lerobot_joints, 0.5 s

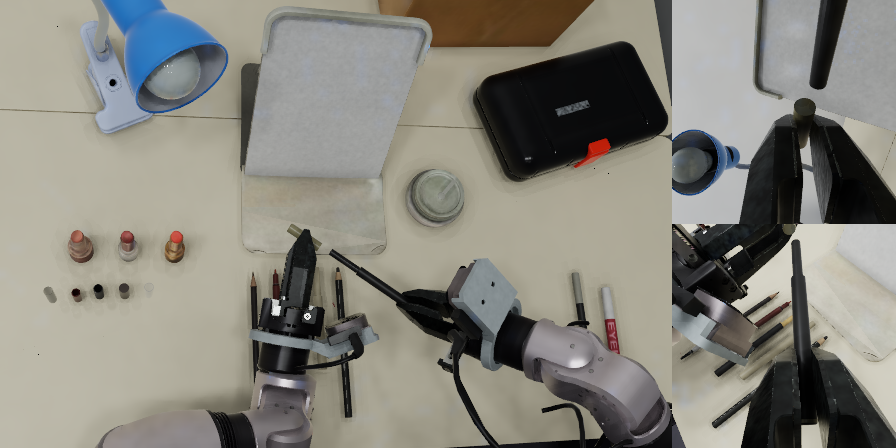R joints -38 -55 15 -26 65 61 13, 292 -50 135, 42 70 -58, 83 -55 -6, 9. L joints -56 32 -87 -10 -9 63 66, 353 58 133, 96 -14 22, 21 -11 -97, 9. Camera 142 206 874, 29 -23 -93, -2 -97 23
{"right_j1.pos": -38.3, "right_j2.pos": -54.7, "right_j3.pos": 15.4, "right_j4.pos": -25.7, "right_j5.pos": 65.3, "right_j6.pos": 61.1, "right_j7.pos": 12.7, "right_grip.pos": 11, "left_j1.pos": -56.5, "left_j2.pos": 32.5, "left_j3.pos": -86.9, "left_j4.pos": -9.7, "left_j5.pos": -9.5, "left_j6.pos": 63.4, "left_j7.pos": 66.2, "left_grip.pos": 11}

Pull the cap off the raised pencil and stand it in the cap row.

{"right_j1.pos": -38.3, "right_j2.pos": -54.7, "right_j3.pos": 15.4, "right_j4.pos": -25.7, "right_j5.pos": 65.4, "right_j6.pos": 61.1, "right_j7.pos": 12.7, "right_grip.pos": 0, "left_j1.pos": -37.4, "left_j2.pos": 31.1, "left_j3.pos": -71.4, "left_j4.pos": -30.8, "left_j5.pos": -14.3, "left_j6.pos": 69.1, "left_j7.pos": 76.1, "left_grip.pos": 0}
